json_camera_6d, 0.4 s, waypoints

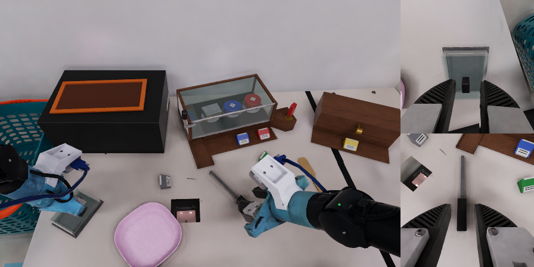R 116 148 587, -40 13 91, 75 -52 41, 33. L -293 163 594, 8 47 88, -90 -35 27, 35. Camera 752, 0 -63 -77
{"right": {"position": [0.116, 0.148, 0.587], "rotation": [-0.523, -0.845, -0.107, 0.753, -0.518, 0.406], "gripper": 0.033}, "left": {"position": [-0.293, 0.163, 0.594], "rotation": [-0.438, 0.808, -0.393, -0.895, -0.354, 0.271], "gripper": 0.035}}

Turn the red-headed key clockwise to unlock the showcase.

{"right": {"position": [0.199, 0.028, 0.639], "rotation": [-0.554, -0.824, -0.122, 0.718, -0.547, 0.432], "gripper": 0.034}, "left": {"position": [-0.305, 0.113, 0.519], "rotation": [-0.232, 0.922, -0.309, -0.972, -0.205, 0.117], "gripper": 0.036}}
